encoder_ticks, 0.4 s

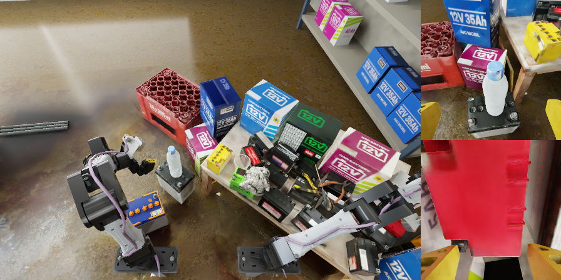R joints -70 142 123 -69 -1 70, 170 -667 97, 2 -3 -100, -65 76 -4, 59. L joints 29 100 52 -17 60 60, 368 248 176, 60 -66 -45, -73 -68 2, 93. Camera -123 14 989, 57 -2 -82, 0 -100 2
1255,3668,3444,1268,2041,2842,59,2374,3185,2642,1856,2733,2735,93

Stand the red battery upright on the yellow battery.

1256,3669,3426,1280,2040,2832,59,2374,3185,2642,1856,2733,2735,94
